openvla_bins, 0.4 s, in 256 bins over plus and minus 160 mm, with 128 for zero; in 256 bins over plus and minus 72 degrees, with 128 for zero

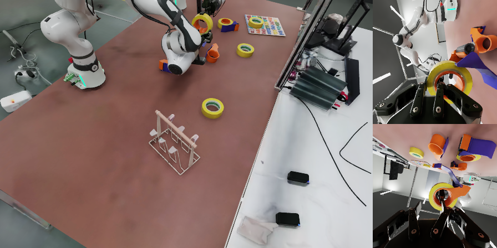R 96 -502 1133, 42 -71 56, -89 -21 40, 65. L 87 -600 1164, -41 71 -57, 9 65 75, 28. Camera 873, 6 -59 -80

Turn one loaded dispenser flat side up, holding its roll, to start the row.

137 115 137 128 129 125 185 128 128 128 128 128 128 1
